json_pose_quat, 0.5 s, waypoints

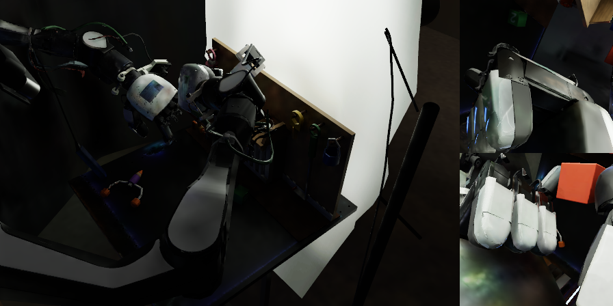R 525 -8 237, 41 8 -91, 20 -98 0, 28, tips 37 97 65, 38 43 71, 24 73 2, 39 70 -12, 51 69 -27. L 424 129 122, -10 -6 -99, 36 -93 2, 49, tips 9 -113 89, 9 -38 90, 14 -77 23, 30 -77 13, 48 -76 3. Camera 55 -595 775, 47 58 -67, 77 -63 0
{"right": {"position": [0.525, -0.008, 0.237], "rotation": [0.020, -0.972, -0.097, -0.211], "gripper": 0.028, "thumb": [0.037, 0.097, 0.065], "index": [0.038, 0.043, 0.071], "middle": [0.024, 0.073, 0.002], "ring": [0.039, 0.070, -0.012], "little": [0.051, 0.069, -0.027]}, "left": {"position": [0.424, 0.129, 0.122], "rotation": [0.022, 0.982, 0.181, -0.055], "gripper": 0.049, "thumb": [0.009, -0.113, 0.089], "index": [0.009, -0.038, 0.090], "middle": [0.014, -0.077, 0.023], "ring": [0.030, -0.077, 0.013], "little": [0.048, -0.076, 0.003]}}

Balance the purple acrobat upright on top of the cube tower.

{"right": {"position": [0.555, 0.062, 0.260], "rotation": [0.022, -0.972, -0.088, -0.218], "gripper": 0.000, "thumb": [0.037, 0.098, 0.065]}, "left": {"position": [0.364, 0.159, 0.072], "rotation": [0.030, 0.961, 0.218, -0.169], "gripper": 0.056}}
